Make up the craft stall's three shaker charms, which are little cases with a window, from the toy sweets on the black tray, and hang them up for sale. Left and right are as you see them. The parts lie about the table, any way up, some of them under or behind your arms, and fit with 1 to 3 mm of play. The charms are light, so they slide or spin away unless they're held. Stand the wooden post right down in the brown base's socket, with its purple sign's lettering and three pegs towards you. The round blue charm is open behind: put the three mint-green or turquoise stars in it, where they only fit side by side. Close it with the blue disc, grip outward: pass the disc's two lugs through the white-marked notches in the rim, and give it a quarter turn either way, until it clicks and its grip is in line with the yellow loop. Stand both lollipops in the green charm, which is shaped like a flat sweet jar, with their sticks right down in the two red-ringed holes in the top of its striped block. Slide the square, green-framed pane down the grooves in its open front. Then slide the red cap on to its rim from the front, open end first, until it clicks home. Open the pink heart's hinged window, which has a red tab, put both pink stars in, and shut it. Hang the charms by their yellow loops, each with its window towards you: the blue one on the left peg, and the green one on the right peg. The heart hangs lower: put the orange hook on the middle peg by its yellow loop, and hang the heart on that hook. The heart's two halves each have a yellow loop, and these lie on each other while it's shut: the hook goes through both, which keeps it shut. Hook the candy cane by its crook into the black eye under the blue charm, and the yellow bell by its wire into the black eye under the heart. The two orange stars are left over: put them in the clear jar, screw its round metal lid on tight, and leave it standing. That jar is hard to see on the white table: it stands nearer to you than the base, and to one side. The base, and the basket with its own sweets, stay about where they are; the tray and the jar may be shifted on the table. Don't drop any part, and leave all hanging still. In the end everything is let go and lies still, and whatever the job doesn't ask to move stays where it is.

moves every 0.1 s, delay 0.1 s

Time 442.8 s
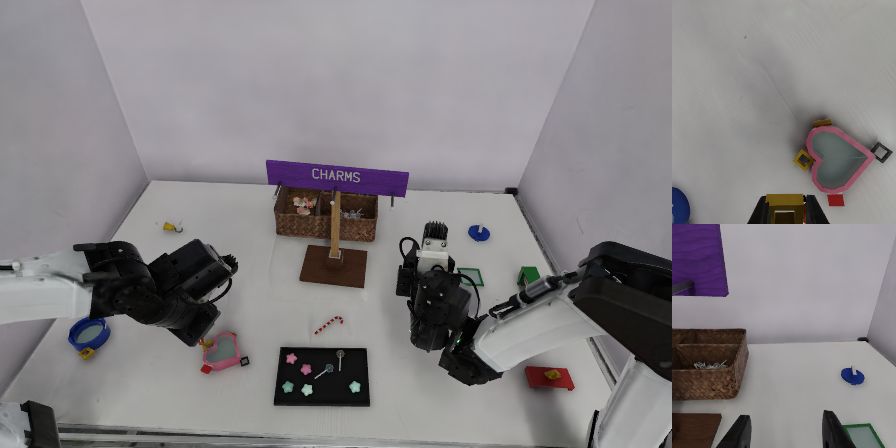C542 R549625378513502599599497487041 L446643351498585553582531453020

R540486491 L530480527523498499500
R541491491 L532479527523499499500
R541493491 L532478527523499499500
R539495491 L532478526523499499500
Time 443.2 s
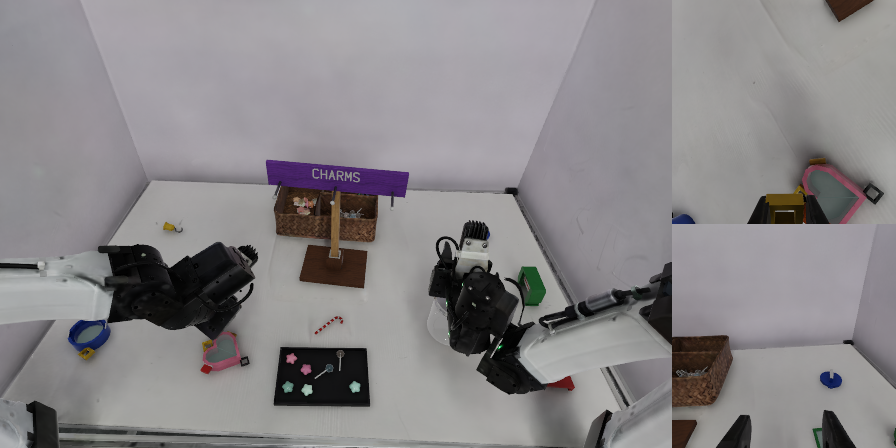C542 R563622375514501599599499486041 L454638356499575566580540456020

R540495491 L533476526523500500500
R539497490 L533476526524500500500
R538499490 L532476525523501500500
R523500494 L535474525525501500500
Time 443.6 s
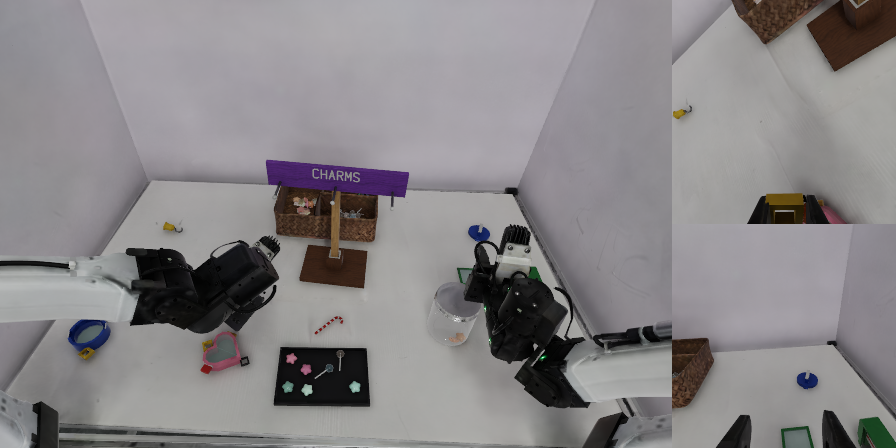C542 R578621372515500599599500485041 L463634362501563578578548460020

R507502498499497500500 L538471526527502500500
R497504501498496499500 L533473523523501499500
R497505501498497499500 L534472523524501499500
R499503501 L535469524525501498500
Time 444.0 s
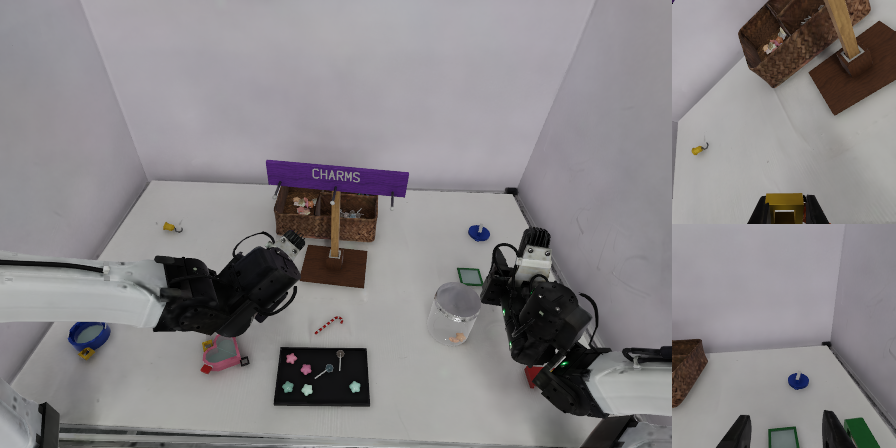C542 R580621371513500599599500487041 L473629367504549587574557465020

R499501500 L531472520522500498500
L534471520523501498500
L536468520525501498500
R502498500 L531470517522500497500
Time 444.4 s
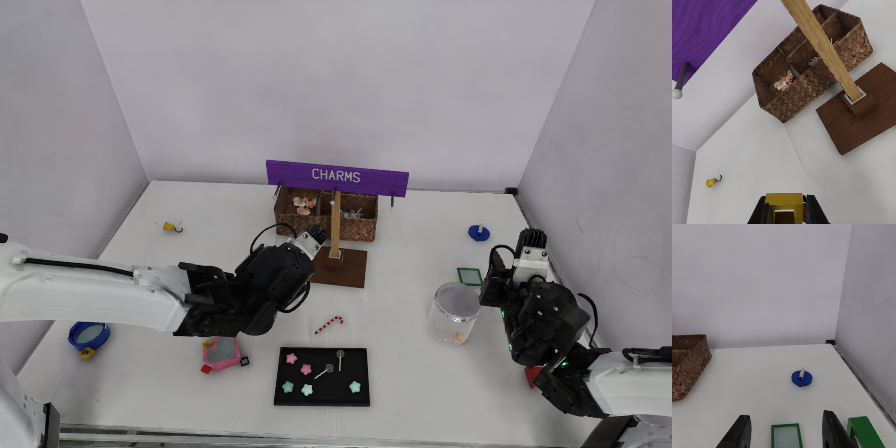C542 R579622371511502599599499489041 L482624373507533594571565472020

R502498500 L531470518522500496500
R502498500 L528469517521500496500
L527469517521500495500
L518476513516499495500
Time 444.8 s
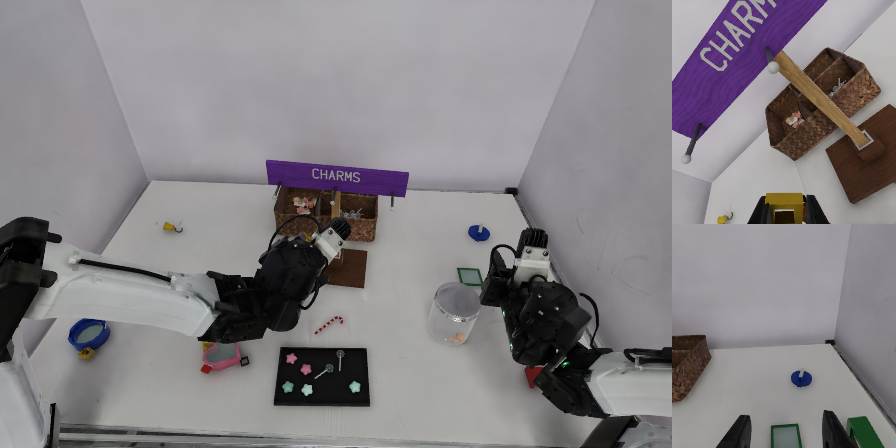C542 R579621371512501599599500488041 L492619378511516598568570480020

L513478510514499495500
L511479509513499495500
L512481509512499495500
L511486508511499495500
